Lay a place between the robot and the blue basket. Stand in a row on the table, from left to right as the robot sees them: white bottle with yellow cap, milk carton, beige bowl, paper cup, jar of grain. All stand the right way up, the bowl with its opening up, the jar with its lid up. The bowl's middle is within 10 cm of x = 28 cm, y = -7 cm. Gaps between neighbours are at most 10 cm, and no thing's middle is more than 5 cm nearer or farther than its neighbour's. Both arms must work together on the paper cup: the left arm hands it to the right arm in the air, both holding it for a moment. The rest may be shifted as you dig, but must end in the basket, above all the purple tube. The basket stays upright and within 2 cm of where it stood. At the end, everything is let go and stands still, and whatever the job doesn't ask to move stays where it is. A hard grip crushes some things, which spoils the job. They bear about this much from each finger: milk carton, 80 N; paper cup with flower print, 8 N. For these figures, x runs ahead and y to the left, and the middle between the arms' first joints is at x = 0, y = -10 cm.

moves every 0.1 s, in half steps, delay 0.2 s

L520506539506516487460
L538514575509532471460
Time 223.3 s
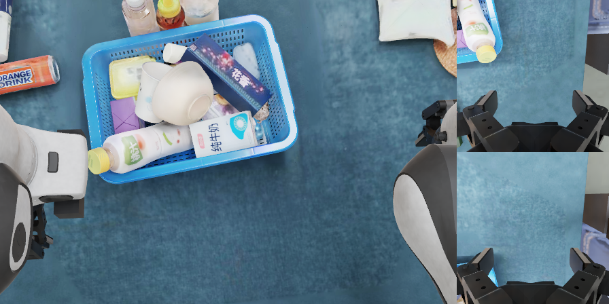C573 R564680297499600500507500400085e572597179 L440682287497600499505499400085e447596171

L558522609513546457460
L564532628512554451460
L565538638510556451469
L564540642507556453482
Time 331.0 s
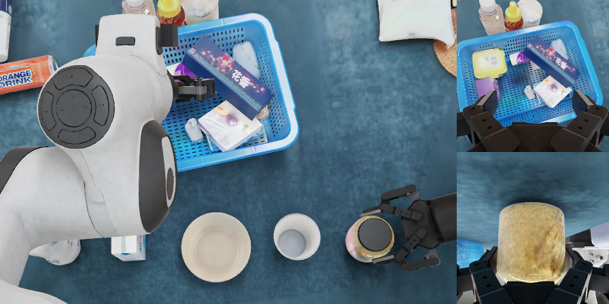C573 R558745286411543482520499402069e578607267 L478687333514588545599487494085e457589200

R501514508
R501514506
R501514506
R502514504
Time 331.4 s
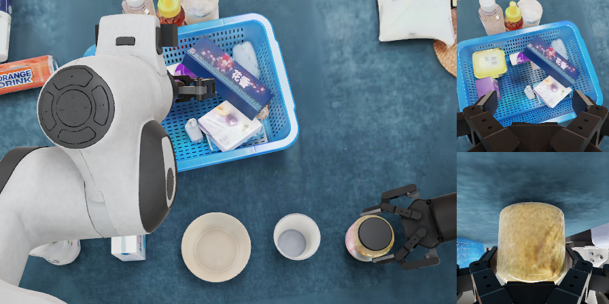C573 R558745287411542482520499402069e579608268 L478687333514588545599487494085e457589200

R502514504
R500506502500500500516
R500500498500500500516
R500500498500500500516
R500500498500500500509
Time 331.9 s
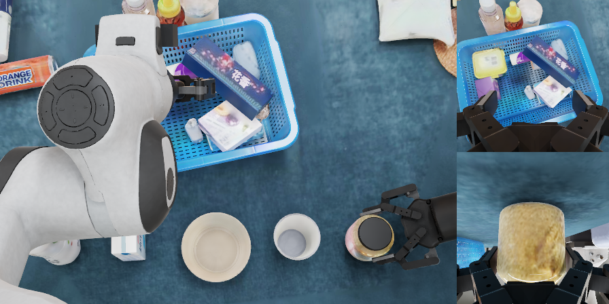C573 R558745287411542482520499402076e579608268 L478687333514588545599487494085e457589200

R524488503
R545478507
R567458512
R583440510
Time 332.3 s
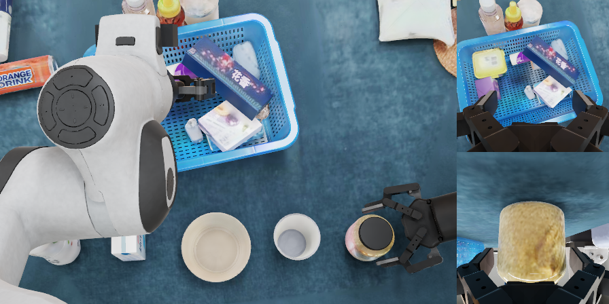C573 R559745288411542483519500402084e580608268 L478687333514588545599487494085e457589200

R578424507
R564412503
R544412501
R530414497
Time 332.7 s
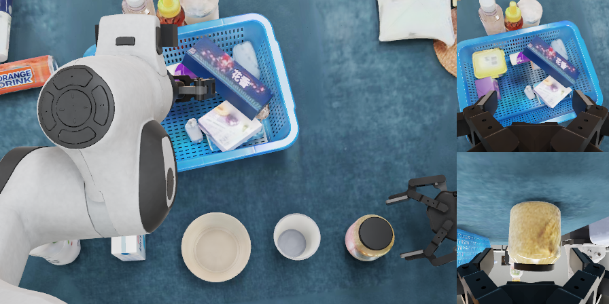C573 R570738290411542484518501402084e583606265 L478687333514588545599487494085e457589200

R521428492496496498500
R516442488494496497500
R512458485494496497500
R508472483494498497500
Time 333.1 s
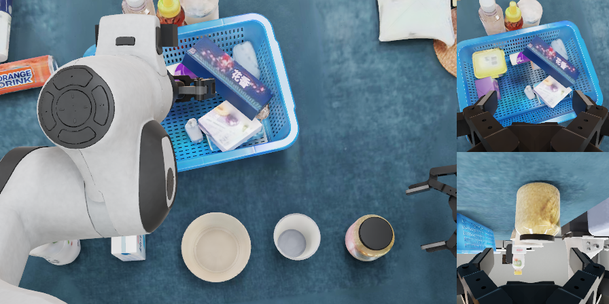C573 R574729292411542484518502402084e584602259 L478687333514588545599487494085e457589200

R506480483494498499500
R504484480494498499500
R504484480494496499500
R504486480494496499500
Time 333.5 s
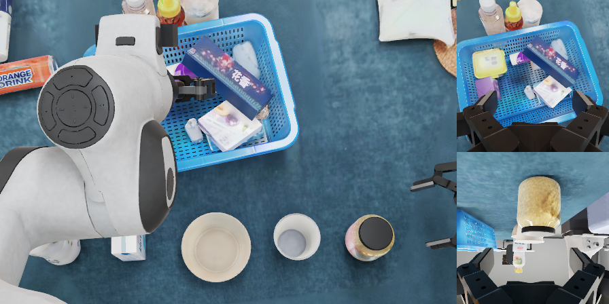C573 R574728292411542484518502402084e584601257 L478687333514588545599487494085e457589200

R504486480494496499500
R504486480494496499500
R504486480494496499500
R504486480494496499500
R504486486
R503488492
R500490496
R500492498
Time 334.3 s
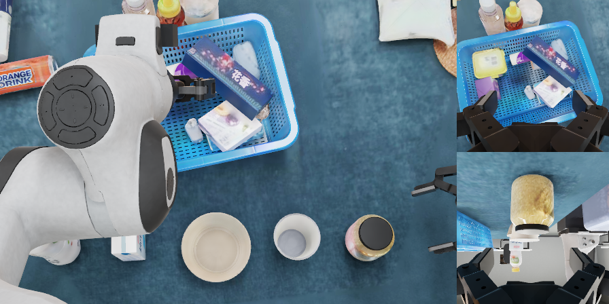C573 R575727290411542482520499402084e584600257 L478687333514588545599487494085e457589200

R498494498
R498496498
R498496498
R498496496
R498496496
R498496498
R498496498
R498496498
R498496498
R498496498
R498496498
R498496498
R498498498
R498500496
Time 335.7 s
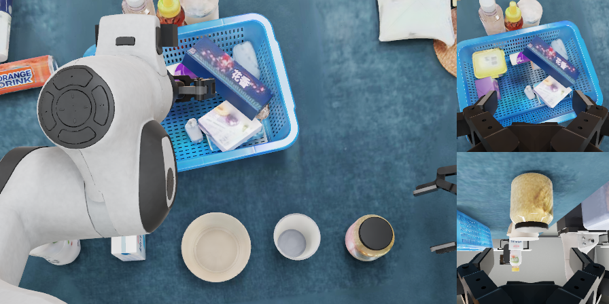C573 R575726290411542481520499402084e584600256 L478687333514588545599487494085e457589200

R498502496
R498502498
hold
hold
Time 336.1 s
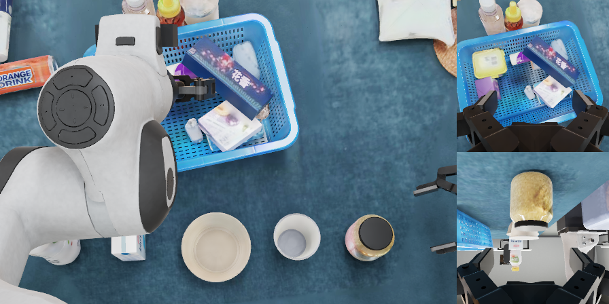C573 R575726290411542482520499402084e584600256 L478687333514588545599487494085e457589200

hold
hold
hold
hold
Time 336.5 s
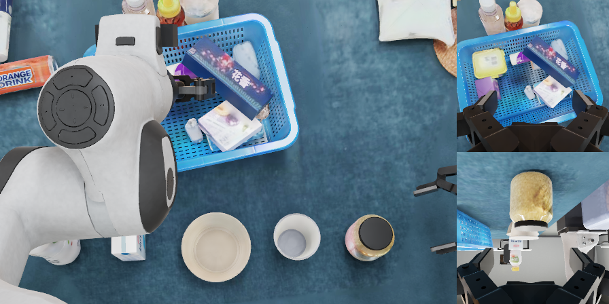C573 R575726290411542482520499402084e584600256 L478687333514588545599487494085e457589200

hold
hold
hold
hold
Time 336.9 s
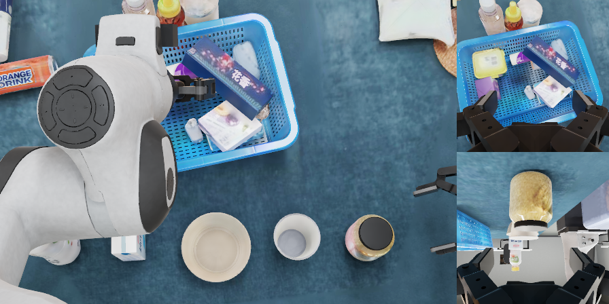C573 R575726290411542481520499402084e584600256 L478687333514588545599487494085e457589200

hold
hold
hold
hold
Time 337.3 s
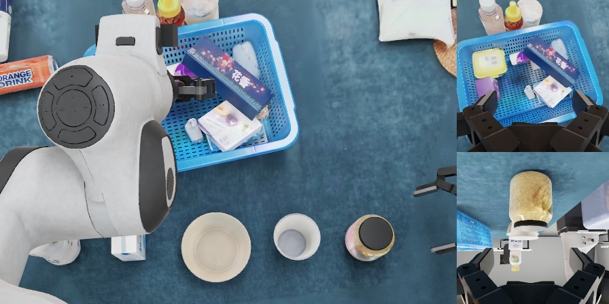C573 R575726290411542481520499402084e584600256 L478687333514588545599487494085e457589200

done
